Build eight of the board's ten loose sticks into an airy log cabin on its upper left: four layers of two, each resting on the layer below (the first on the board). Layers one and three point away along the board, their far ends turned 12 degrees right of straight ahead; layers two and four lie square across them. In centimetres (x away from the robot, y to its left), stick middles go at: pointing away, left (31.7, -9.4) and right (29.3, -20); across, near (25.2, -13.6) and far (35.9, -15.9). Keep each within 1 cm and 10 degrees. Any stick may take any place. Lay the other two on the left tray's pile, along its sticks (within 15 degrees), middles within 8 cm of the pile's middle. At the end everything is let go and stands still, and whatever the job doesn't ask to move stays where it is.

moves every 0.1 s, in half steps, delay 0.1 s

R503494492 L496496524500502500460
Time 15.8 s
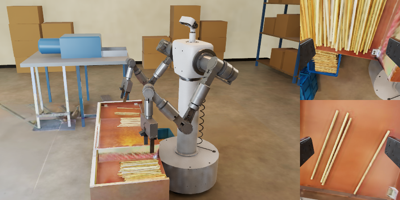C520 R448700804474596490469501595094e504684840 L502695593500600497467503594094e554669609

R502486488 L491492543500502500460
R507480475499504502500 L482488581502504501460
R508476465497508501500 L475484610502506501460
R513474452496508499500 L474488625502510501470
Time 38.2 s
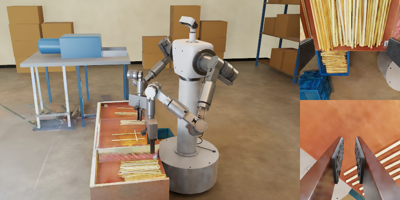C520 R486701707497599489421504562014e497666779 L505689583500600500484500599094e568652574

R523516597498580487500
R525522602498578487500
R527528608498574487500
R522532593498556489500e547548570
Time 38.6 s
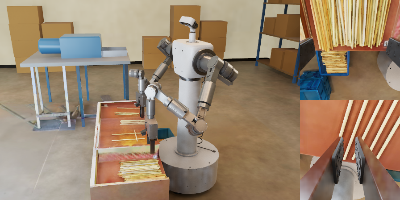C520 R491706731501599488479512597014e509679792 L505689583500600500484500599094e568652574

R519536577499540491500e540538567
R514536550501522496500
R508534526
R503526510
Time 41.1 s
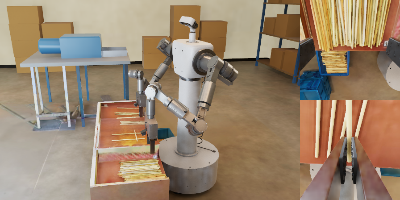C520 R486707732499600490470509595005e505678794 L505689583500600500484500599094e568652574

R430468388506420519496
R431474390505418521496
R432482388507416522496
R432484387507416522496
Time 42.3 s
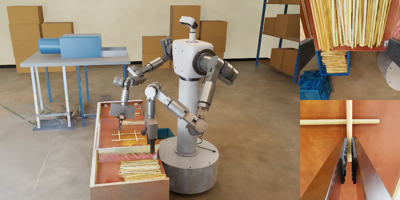C520 R451707673480597485403479490005e488639759 L505689583500600500484500599094e568652574

R501510498
hold
hold
hold
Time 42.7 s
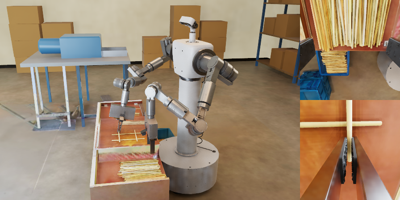C520 R451708672480597485403479490005e489639759 L505689583500600500484500599094e568652574

R501498498500500500514
R501498498500500500509
R505482510500504500500
R510464519499506497500
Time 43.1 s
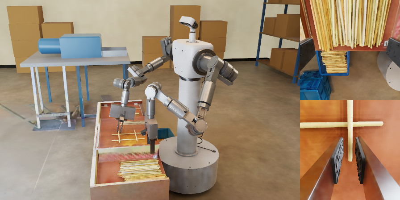C520 R452707672480597485403479490014e489640759 L505689583500600500484500599094e568652574

R526468558496532492500
R542476596497556486500e507574551
R544494607496568482500e525580549
R546504603494578481500
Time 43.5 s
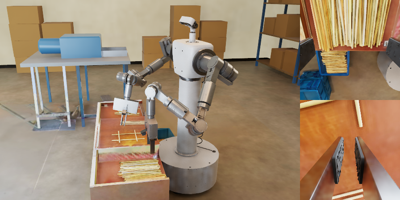C520 R460700689484598488405488528013e489651768 L505689583500600500484500599094e568652574

R545510599494578481500
R543512594492578480500
R544516592493578478500
R545518595495580479500
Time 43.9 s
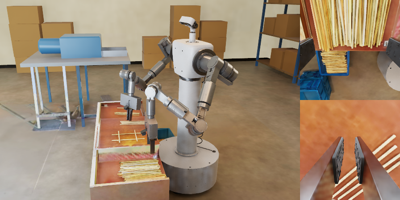C520 R469702710493599490438503578013e497665778 L505689583500600500484500599094e568652574

R548522598494578481500
R549526600494574481500e551562565
R542532589495556483500e543552564
R535536574498538489500
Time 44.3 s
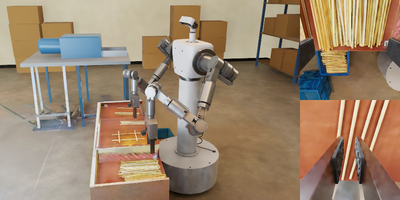C520 R478707731501599488488512599013e507677789 L505689583500600500484500599094e568652574

R524536547499522496500
R513534522501506498500
R506524506
R500516500
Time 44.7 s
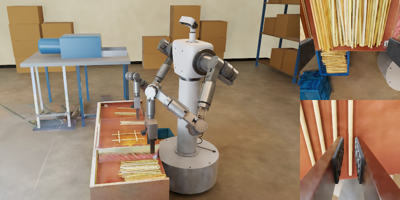C520 R482713737502599487499513599013e514683796 L505689583500600500484500599094e568652574

R500508500
Re495502509
Re493500508
hold
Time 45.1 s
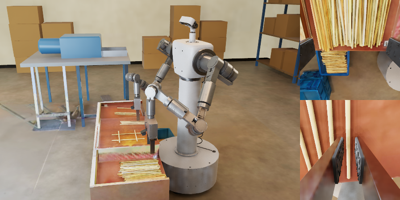C520 R482715737502599488499512599013e514683797 L505689583500600500484500599094e568652574

hold
hold
R501508496
R502516494
R501514496
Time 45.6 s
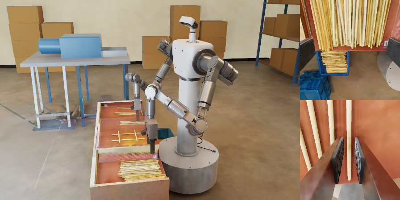C520 R482716737502599487499513599013e514683797 L505689583500600500484500599094e568652574

R501512498
R499506497500500500487
R501502498500500500487
hold
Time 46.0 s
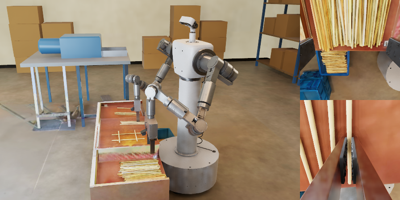C520 R482718736503599487499513599004e514684798 L505689583500600500484500599094e568652574

Re493500508
Re493500508
hold
hold
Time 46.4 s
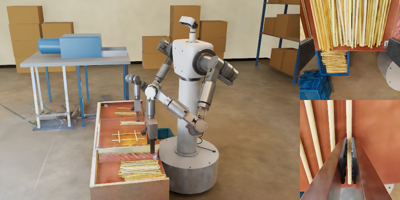C520 R482718736502599487499513599004e513684798 L505689583500600500484500599094e568652574

hold
R498476499
R498452499
R493438455496498501496
R487430411493496502496
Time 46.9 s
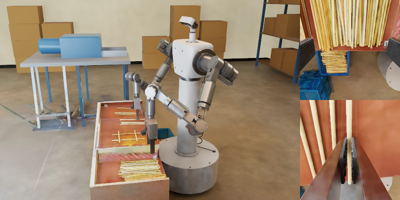C520 R481710733503599487498513599004e510680793 L505689583500600500484500599094e568652574

R486442385491494501496
R487456370491492501496
R487468366491492501496e467440431
R485474365489492500496e465436438
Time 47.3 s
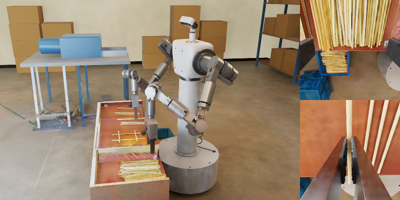C520 R479701710503598481494519598004e506670778 L505689583500600500484500599094e568652574

R486482367491492501496
R488488366491492501496
R490500386493494502496
R491510406496496501496
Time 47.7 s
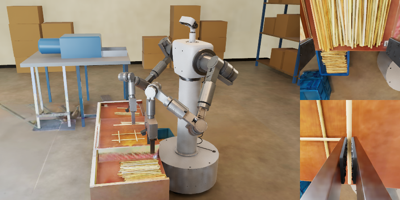C520 R476699682504597475489525596004e501657765 L505689583500600500484500599094e568652574

R495520437e478460479
R496524464
R497522486
R499518497
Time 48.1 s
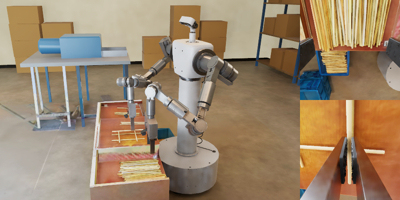C520 R475705669504597474487526596004e499649759 L505689583500600500484500599094e568652574

R499508497
hold
hold
hold
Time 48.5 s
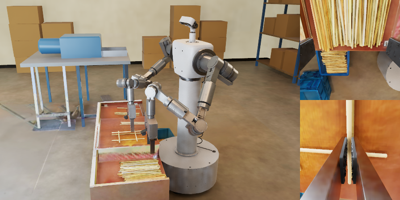C520 R475705669504596474487526596004e498649760 L505689583500600500484500599094e568652574

hold
R499500502500500500514
R500500500500500500509
R500484511
R503468522
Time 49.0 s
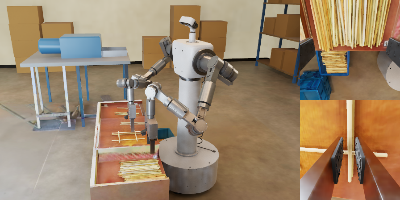C520 R476704669504596474487526596013e498651761 L505689583500600500484500599094e568652574

R507474564502504501500
R511484600506508500500
R514502620509510499500
R515510624509510499500e490560575
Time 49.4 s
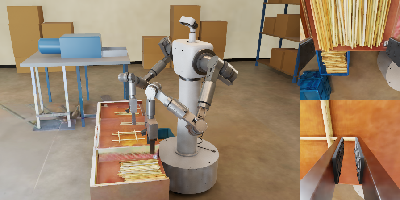C520 R478699687503597476491524597013e497659770 L505689583500600500484500599094e568652574

R516518627511510498500e491556578
R516522627511510498500
R516526621509510499500
R516530616509510499500
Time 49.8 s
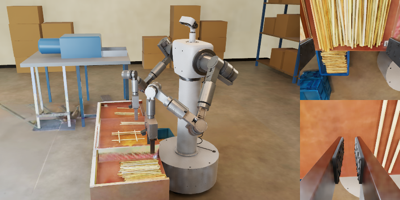C520 R480702711502599483498517599013e497669784 L505689583500600500484500599094e568652574

R513534594506508500500
R510538574504504499500
R507536547
R505534523
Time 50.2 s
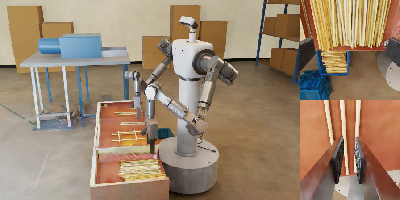C520 R482711731502599488504512599013e500678797 L505689583500600500484500599094e568652574

R502524507
R501516503
R500508500
hold
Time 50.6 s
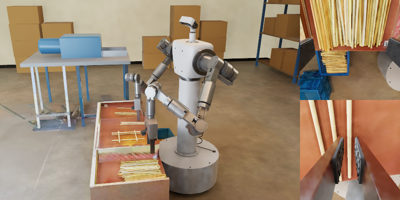C520 R483714731502599487503513599013e502680800 L505689583500600500484500599094e568652574

hold
hold
R500510500
R501520498
R501518498
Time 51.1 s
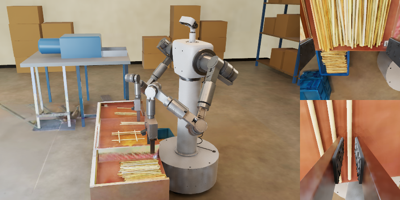C520 R483715731502599487503513599013e502680800 L505689583500600500484500599094e568652574

R501512498
R500506500500500500487
R500502500500500500487
hold
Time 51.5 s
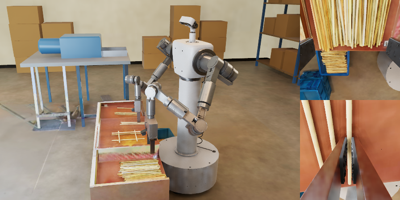C520 R484717730502599487503513599005e503681801 L505689583500600500484500599094e568652574

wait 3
R499476497
R498450495497500501496
R493438449491498501496
R491432399485496499496
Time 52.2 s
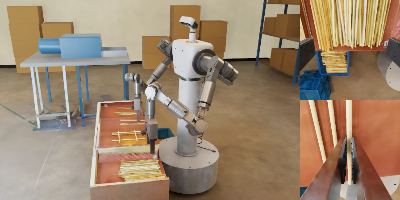C520 R482710727502599485502515599004e501678796 L505689583500600500484500599094e568652574

R493442372479494499496
R492456363477492500496
R493464359477492500496
R494468358475492499496
